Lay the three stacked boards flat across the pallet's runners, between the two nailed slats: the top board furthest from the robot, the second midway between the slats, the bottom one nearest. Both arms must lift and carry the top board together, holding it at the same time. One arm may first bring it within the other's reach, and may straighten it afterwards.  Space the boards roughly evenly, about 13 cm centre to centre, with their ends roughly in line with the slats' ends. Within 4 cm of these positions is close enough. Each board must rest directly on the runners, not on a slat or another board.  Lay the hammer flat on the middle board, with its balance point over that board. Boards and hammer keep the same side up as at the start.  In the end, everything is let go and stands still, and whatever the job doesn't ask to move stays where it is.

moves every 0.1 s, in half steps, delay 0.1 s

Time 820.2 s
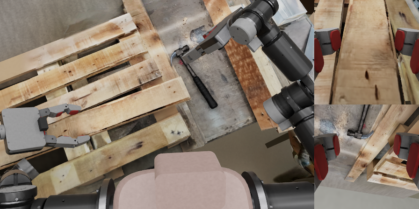C572 R540745387472593524432498427106e598671314 L429757313575561526534499406093e378735254

L443520469502490508490e487498443
L467512480502494506490e493498468
L486506491e499500486
hold
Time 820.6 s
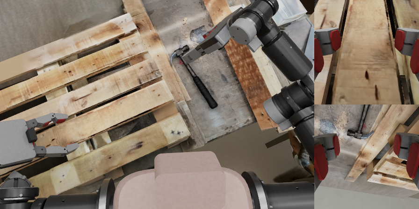C572 R540745387472593524432498427106e598671314 L419761307570565532540502408093e375735243

hold
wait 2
L500512500
L500524500
L502528500
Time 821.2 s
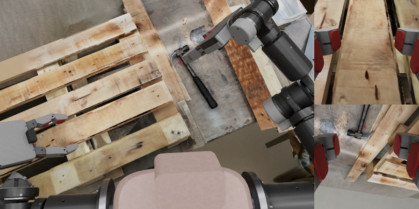C572 R540745387472593524432498427106e598671314 L418763307569565532540503408093e376735242

L502526500
L500526498
L500524498
L502516500
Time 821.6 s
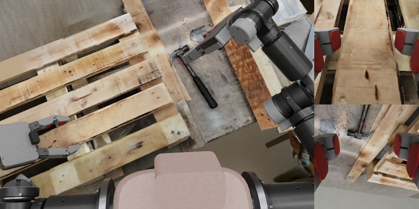C572 R540745387472593524432498427106e598671314 L418768307569565532540503408093e379737241

L502510500
L500512500
L500508500500500498521
L500502500498500498521
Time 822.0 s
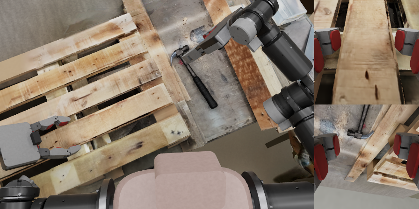C572 R540745387472593524432498427106e598671314 L418771307569565532540503408093e380738241

L500500500498500500521
hold
hold
hold
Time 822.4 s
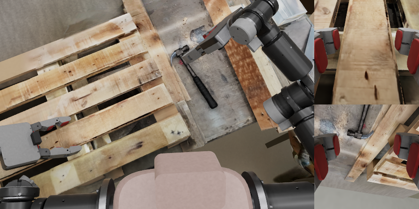C572 R540745387472593524432498427106e598671314 L418771307570564531540502408106e380738241

hold
L500488500
L500476500
L500472500
L498472500
L498472500
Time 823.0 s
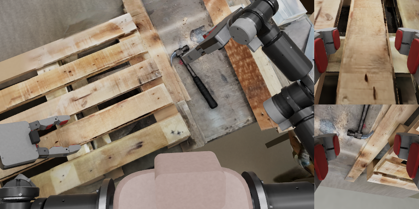C572 R540745387472593524432498427106e598671314 L419766307570564531540502408106e378737242

L500472500
L500484502
L500496502
hold
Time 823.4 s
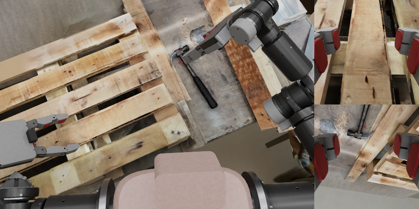C572 R540745387472593524432498427106e598671314 L419762307570564531539502408106e375734243

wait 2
L486480495e484486499
L457434484e448452500
L441398477e428424499
L455410484e442434499
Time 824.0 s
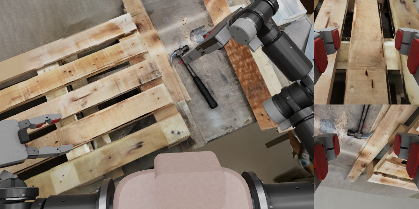C572 R540745387472593524432498427106e598671314 L413753305570564531539501408106e370729243

L480458493e476470499
L496492500
hold
hold
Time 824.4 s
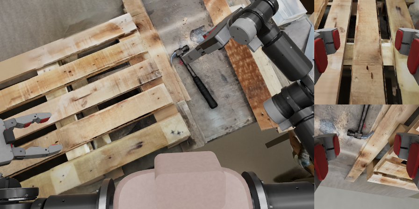C572 R540745387472593524432498427106e598672314 L409744304570564531539502408106e363722243

hold
R504520502498506498500e500514502
R512572509496518496500e496548506
R518632509494530494500e494590506
R510666496492536494500e488610497
R501666482494536494500e485610487
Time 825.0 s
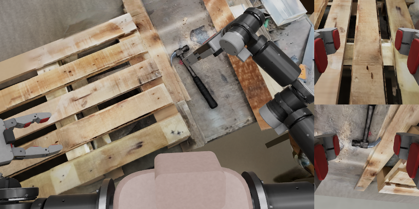C572 R543764388479594526420499440106e597684314 L409744304570564531539502408106e363722243

R489636473496528498500e489596483
R489588477498514500500e495564486
R494534490e498526494
R498506496
